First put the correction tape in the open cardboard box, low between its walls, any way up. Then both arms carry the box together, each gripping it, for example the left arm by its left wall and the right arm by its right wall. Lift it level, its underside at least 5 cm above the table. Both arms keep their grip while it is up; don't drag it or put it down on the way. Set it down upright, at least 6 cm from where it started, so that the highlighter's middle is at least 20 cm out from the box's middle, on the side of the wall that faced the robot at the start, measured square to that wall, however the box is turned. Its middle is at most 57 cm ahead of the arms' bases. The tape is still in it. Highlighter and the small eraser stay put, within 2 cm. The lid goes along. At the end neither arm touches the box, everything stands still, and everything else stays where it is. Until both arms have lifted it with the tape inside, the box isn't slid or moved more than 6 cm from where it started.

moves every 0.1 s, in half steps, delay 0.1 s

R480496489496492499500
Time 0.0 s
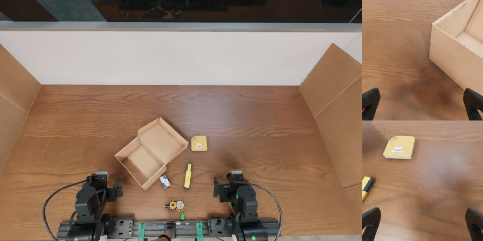C561 R552695291491561579599503510092 L429698291491559580600503509091

R459490479492486500500
R449482475487478499500
R459464479487480499500
R463454483487478499500
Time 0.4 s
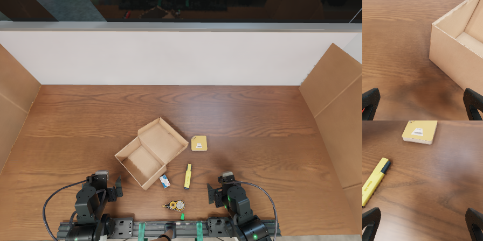C561 R544698287480569570597503525092 L429698291491559580600503509091

R455456480486472497500
R445460479484464499500
R440462478484462499500
R439462476484460499495
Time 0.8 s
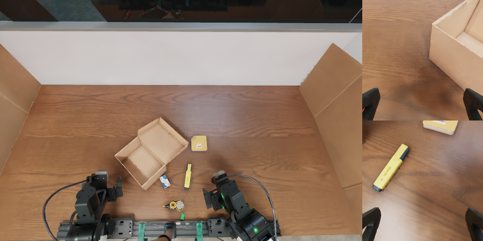C561 R538696283474578556592503539092 L429698291491559580600503509091

R435464475484458496495
R435464475486458494495
R435466475486456494500
R436466476487458493500
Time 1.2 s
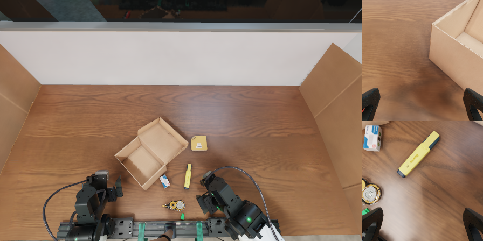C561 R529695278469587539582504557086 L429698291491559580600503509091

R433468476487456493500
R432470475487456493500
R432474475489456492500
R432478475489454492494
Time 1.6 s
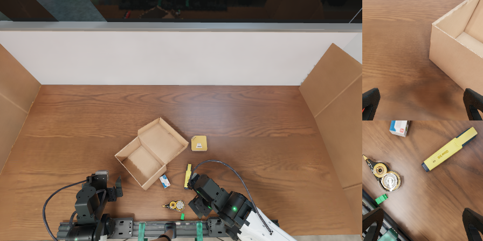C561 R521695273471593521568505573085 L429698291491559580600503509091

R432482475490454490494
R436492476490454490495
R436500479490454490500
R445510482491454489500
